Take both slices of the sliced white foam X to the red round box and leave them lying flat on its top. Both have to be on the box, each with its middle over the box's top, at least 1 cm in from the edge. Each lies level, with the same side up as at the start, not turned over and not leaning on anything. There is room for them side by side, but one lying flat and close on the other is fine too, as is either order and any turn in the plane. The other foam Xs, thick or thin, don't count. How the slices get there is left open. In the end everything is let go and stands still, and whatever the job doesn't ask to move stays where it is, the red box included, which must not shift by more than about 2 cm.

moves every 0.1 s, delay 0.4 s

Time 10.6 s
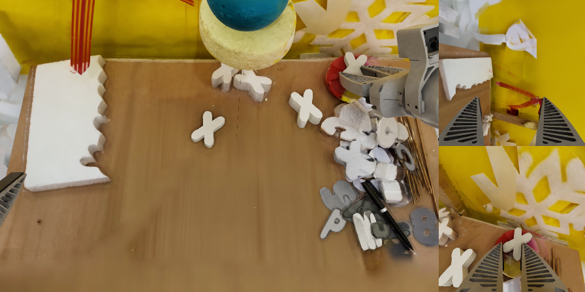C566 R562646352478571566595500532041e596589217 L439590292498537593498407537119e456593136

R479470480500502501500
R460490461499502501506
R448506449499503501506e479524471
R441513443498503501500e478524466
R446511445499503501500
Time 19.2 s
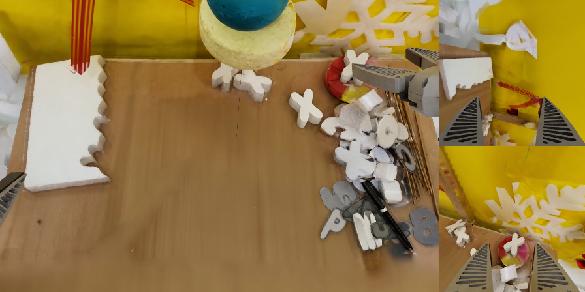C566 R565625343476566571594499533087e605586210 L439590292498537593498407537119e456593136

hold
hold
hold
hold
hold
hold
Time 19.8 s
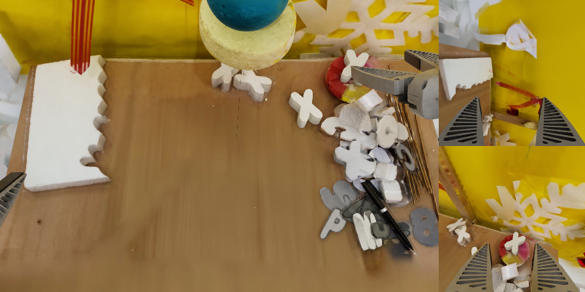C566 R565626343476567570594500533087e605586210 L439590292498537593498407537119e456593136

hold
hold
hold
hold
hold
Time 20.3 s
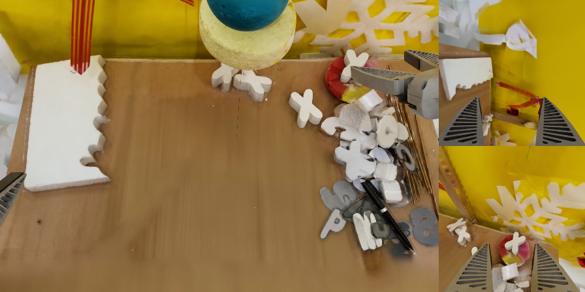C566 R565626343476567570594500533087e605586210 L439590292498537593498407537119e456593136

hold
hold
hold
hold
hold
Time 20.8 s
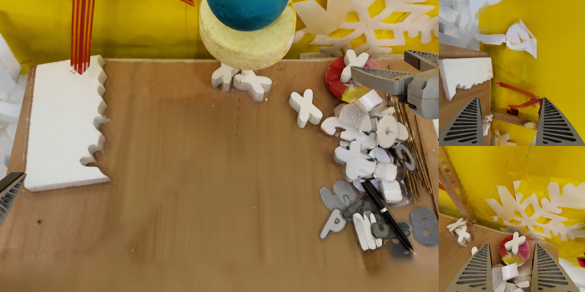C566 R565626343476567570594500533087e605586210 L439590292498537593498407537119e456593136

done
